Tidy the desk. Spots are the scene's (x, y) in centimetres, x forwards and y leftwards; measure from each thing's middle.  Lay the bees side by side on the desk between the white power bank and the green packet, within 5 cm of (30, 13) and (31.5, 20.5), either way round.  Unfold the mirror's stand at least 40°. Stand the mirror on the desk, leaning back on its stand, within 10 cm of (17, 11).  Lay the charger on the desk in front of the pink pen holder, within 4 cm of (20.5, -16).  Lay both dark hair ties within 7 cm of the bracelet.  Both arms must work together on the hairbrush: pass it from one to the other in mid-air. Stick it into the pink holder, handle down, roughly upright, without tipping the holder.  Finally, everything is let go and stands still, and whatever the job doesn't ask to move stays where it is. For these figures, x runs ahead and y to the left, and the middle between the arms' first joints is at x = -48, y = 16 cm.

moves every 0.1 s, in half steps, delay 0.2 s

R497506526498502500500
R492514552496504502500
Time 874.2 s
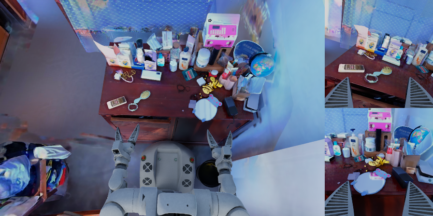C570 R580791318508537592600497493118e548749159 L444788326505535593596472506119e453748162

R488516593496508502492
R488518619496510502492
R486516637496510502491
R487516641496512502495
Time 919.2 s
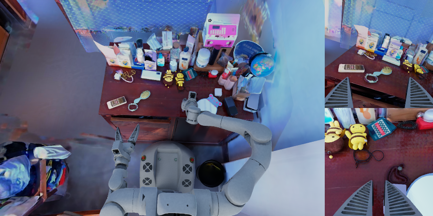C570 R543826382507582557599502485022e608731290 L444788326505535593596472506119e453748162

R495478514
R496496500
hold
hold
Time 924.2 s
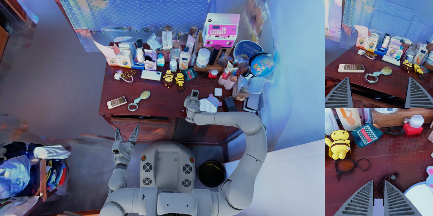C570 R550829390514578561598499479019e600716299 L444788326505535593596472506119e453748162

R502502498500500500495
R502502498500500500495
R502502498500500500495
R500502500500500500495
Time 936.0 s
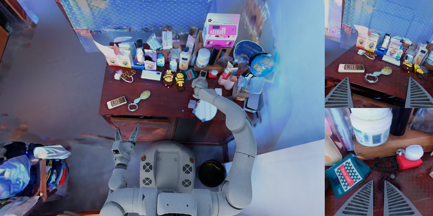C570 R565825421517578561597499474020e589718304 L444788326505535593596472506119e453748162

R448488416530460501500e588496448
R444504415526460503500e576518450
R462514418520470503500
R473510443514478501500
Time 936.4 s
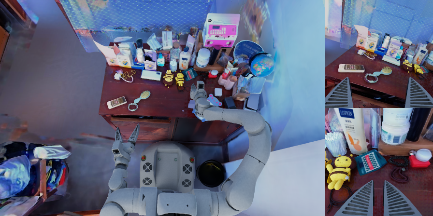C570 R555820406500566575600499500020e604711297 L444788326505535593596472506119e453748162

R478506461510484502500
R487500485506492502500
R496502494
hold
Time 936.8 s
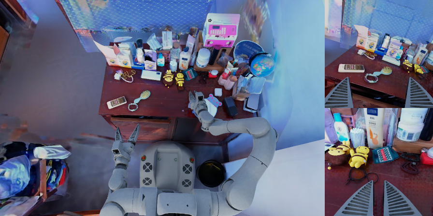C570 R550822396488559580599499515020e611714292 L444788326505535593596472506119e453748162

hold
R498496502
R498496502
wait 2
R495508522
R494516540
R494522536
R493522526
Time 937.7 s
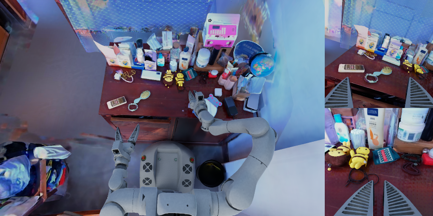C570 R549823398488558581599500515020e610715292 L444788326505535593596472506119e453748162

R493520522
R495516518
R497514514
R495510512
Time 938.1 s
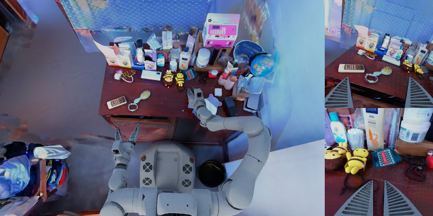C570 R548826405488557581599500515020e607719295 L444788326505535593596472506119e453748162

R494510510
R496510508
R496510506
R496506504
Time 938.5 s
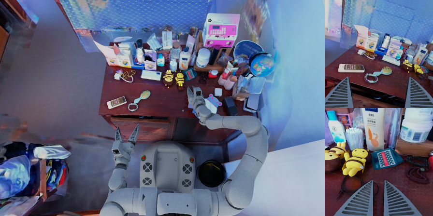C570 R548827407488558581599500515020e605720295 L444788326505535593596472506119e453748162

R498508500
R498510498e504512496
R498508498
R506508498
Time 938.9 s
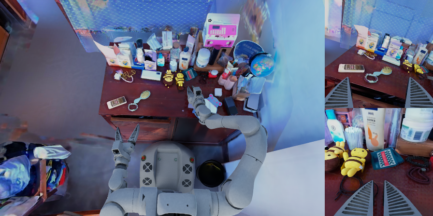C570 R547828408487558581599500516020e604721296 L444788326505535593596472506119e453748162

R504504500
R504504500
R502502500
hold
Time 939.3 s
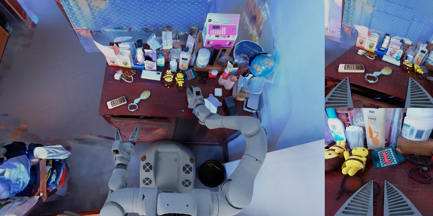C570 R547829408487558581599500516020e605723295 L444788326505535593596472506119e453748162

R502502498500500500495
R502502498500500500495
R500502500500500498495
R498502500498500500495
R498502498498500500495
R498502498500498500495
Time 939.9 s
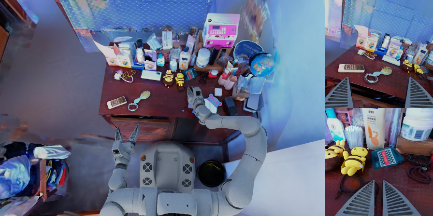C570 R548829408488558581599500515013e605723295 L444788326505535593596472506119e453748162

R498502498500498500495
R500502498500500500495
hold
hold
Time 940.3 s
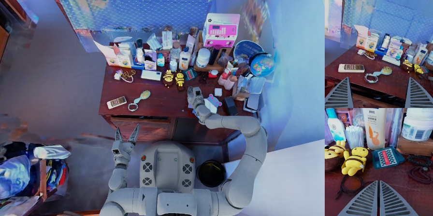C570 R547829408487558581599500516001e605723295 L444788326505535593596472506119e453748162

hold
R500502498500500500508
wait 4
R515496487
R529490477
R525490485
R531464485
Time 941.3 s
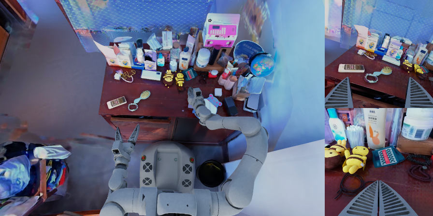C570 R548829406487558580599500516000e606722294 L444788326505535593596472506119e453748162

R543440476
R534448490
R512470507
R500490506
